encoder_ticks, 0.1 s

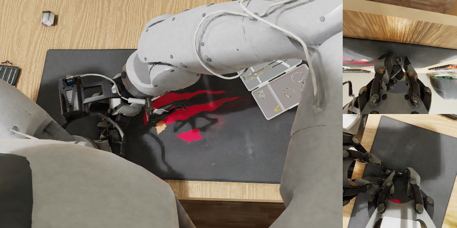R joints 3 -77 -40 -84 -24 -22 3, 319 96 24, -17 67 -72, 97 26 1, 23. L joints -6 -80 46 -121 69 -37 -65, 264 89 17, 42 5 -91, -12 99 0, 26. Camera 5 -201 849, 36 18 -92, 7 -98 -17
2081,1172,1591,1097,1777,1794,2077,23,1984,1141,2575,669,2837,1622,1304,26

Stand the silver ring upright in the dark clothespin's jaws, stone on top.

2080,1171,1592,1094,1777,1799,2075,17,1984,1141,2575,669,2837,1622,1304,27
